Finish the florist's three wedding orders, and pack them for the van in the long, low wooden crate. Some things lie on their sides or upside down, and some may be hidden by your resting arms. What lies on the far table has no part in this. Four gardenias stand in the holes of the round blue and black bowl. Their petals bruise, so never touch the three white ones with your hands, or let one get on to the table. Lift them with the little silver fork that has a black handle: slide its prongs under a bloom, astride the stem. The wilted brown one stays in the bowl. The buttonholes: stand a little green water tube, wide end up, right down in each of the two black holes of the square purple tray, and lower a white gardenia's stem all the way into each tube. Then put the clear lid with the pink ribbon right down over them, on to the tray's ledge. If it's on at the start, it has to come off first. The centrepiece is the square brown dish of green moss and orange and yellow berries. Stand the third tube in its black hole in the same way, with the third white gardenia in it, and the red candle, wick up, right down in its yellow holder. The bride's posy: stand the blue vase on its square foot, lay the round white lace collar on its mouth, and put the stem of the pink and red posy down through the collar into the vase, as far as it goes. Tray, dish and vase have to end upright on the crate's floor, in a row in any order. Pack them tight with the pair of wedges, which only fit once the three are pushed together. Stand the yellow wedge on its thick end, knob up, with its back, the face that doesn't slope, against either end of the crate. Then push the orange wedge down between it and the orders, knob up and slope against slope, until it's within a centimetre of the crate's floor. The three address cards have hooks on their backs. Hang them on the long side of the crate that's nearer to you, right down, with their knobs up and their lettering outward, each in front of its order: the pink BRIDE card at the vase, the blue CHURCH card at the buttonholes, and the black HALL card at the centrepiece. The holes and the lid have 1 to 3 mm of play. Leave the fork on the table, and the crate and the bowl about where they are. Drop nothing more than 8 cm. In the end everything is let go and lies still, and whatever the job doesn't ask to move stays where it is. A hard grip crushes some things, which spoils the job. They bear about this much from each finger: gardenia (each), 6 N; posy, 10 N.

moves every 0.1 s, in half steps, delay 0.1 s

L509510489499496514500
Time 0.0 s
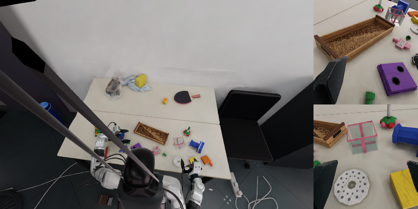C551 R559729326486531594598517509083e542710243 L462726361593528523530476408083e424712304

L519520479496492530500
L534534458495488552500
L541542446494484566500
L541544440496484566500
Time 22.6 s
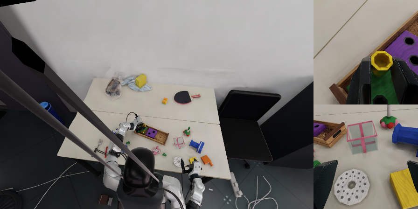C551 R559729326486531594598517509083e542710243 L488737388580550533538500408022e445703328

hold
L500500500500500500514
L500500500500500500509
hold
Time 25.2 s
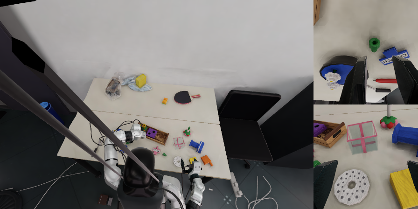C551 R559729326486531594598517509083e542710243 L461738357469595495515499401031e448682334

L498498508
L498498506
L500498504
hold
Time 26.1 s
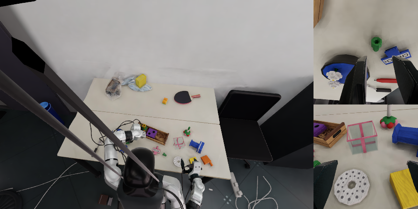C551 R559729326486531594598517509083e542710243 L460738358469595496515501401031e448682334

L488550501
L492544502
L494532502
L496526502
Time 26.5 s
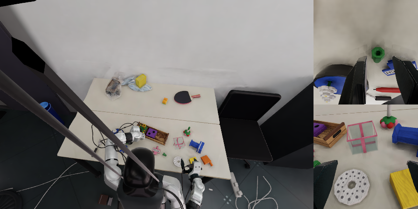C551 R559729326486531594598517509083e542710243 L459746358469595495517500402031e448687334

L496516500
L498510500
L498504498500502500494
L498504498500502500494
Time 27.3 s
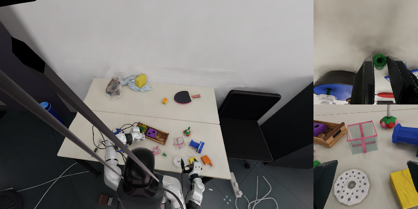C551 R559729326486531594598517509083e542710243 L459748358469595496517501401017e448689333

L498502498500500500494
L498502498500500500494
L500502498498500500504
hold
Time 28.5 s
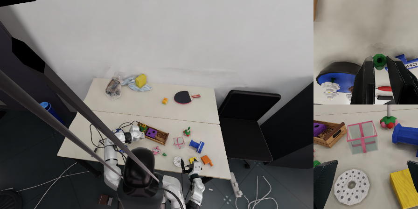C551 R559729326486531594598517509083e542710243 L459743359471596497517502402016e446686333

L599434545530488428500
L617430554535486414500
L621424555537484410500
L621430559541480410500
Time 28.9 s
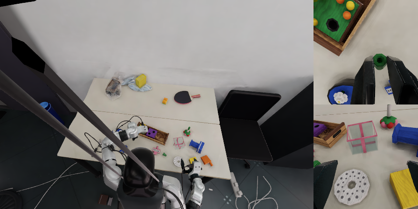C551 R559729326486531594598517509083e542710243 L474735365511599511527508404016e443689332

L623438557543478409500
L611464558543472413500
L596482561544466419500
L565494558540466436500
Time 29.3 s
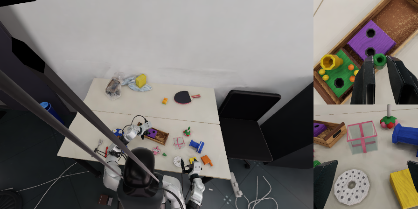C551 R559729326486531594598517509083e542710243 L496733372555577533544506411016e446705327

L545494554535470450500
L522502539526480470500
L513508523517490483500
L505500514512496493500
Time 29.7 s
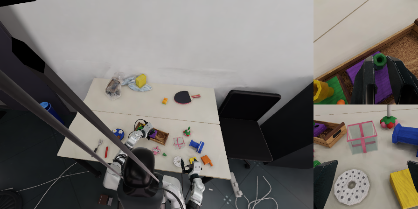C551 R559729326486531594598517509083e542710243 L504736378566554553560504420016e452718318

L506492506508500498500
L506488502506502500500
L506488500
L506488500
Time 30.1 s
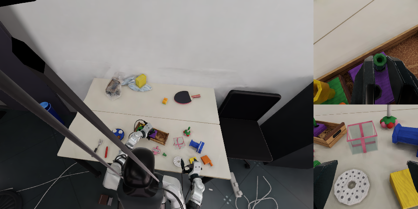C551 R559729326486531594598517509083e542710243 L504737380566552555561505421016e452719317

L506488500
L506490500
L506492500
L504494500
L502496502
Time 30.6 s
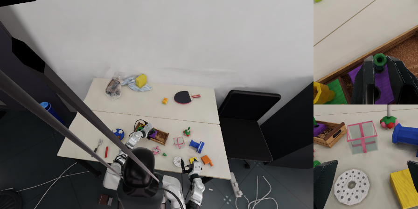C551 R559729326486531594598517509083e542710243 L504736379566551555561506421016e452719317

hold
hold
hold
hold
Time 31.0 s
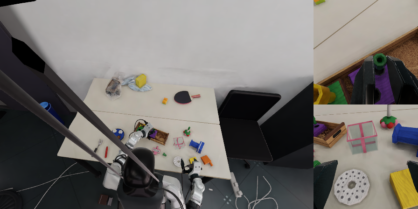C551 R559729326486531594598517509083e542710243 L505736380567550555561507421016e452718317

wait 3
L500500500
L498504500
L498506500
L498510500
L500514498
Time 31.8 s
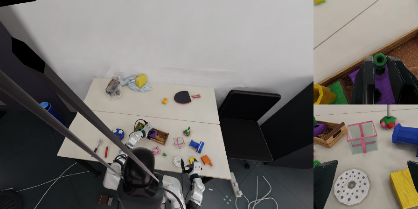C551 R559729326486531594598517509083e542710243 L505736380567550555561507421016e452718317

L498516496
L498516496
L500514498
L500518498
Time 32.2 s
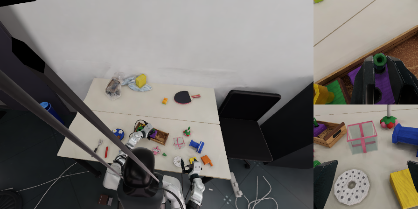C551 R559729326486531594598517509083e542710243 L504738380567550555560507421016e452719316

L500520498
L500516498
L498518498
L500520496
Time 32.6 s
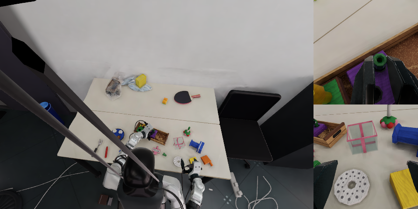C551 R559729326486531594598517509083e542710243 L504740380567550555561507421016e452719316

L500516496
L500510496
L500506496
L500506496
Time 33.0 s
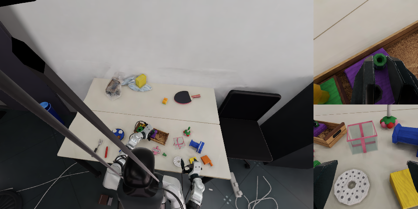C551 R559729326486531594598517509083e542710243 L504742380567550555561507421016e452719316

L500506498
L500506498
L500504498
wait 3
L500502498500498500514
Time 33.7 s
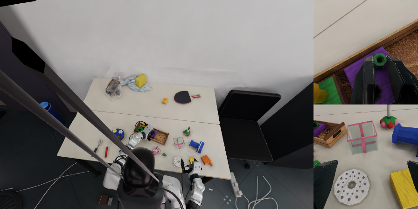C551 R559729326486531594598517509083e542710243 L504742380566550555561507421016e452720315

L500502498500498500509
hold
L502496502
hold
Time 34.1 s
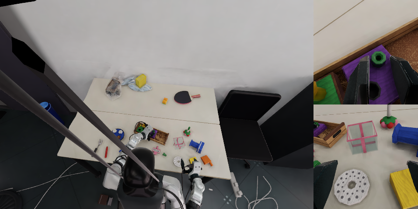C551 R559729326486531594598517509083e542710243 L504743379566551556561507421026e452720315

hold
L494484496
L488472493
L494454472500518502500
L503450454496536504500
L530458420492568508507
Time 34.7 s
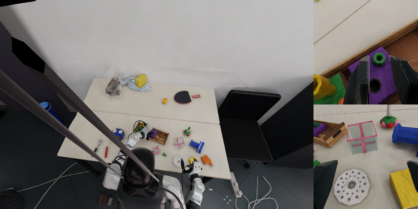C551 R559729326486531594598517509083e542710243 L502737378567551553557510419026e450719316

L552470395491590511507
L555492381489602515505
L555506373487604515500
L545528379487598519500
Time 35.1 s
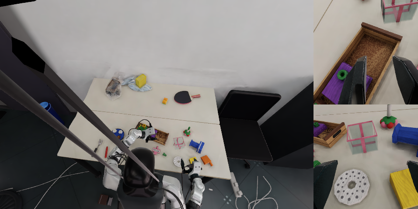C551 R559729326486531594598517509083e542710243 L510731361580559511507510401032e445712322

L538538388489590519500
L525538414491570515500
L515532441495550512500
L505520474496524508500
